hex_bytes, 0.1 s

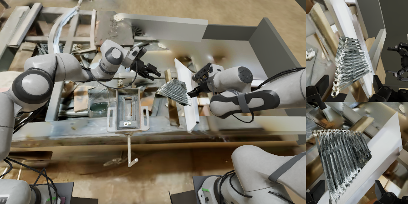R 302 753 552, -25 87 42, 72 -11 68, 88. L 94 776 644, 87 45 -20, 37 -87 -33, 81. Camera 1152, 8 85 52, 100 -9 0

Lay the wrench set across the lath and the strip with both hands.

8048028018067FC7F901680A8177EC7FC80E7FF197
